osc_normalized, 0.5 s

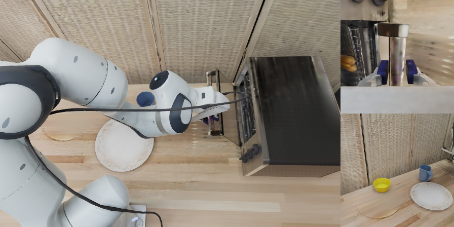R 352 -342 155, -3 -57 -82, -3 82 -57, 28. Camera -1 -250 919, 44 7 -89, 3 -100 -6

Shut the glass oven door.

[0.002, -0.259, 0.150, 0.412, -0.003, -0.006, 0.28]
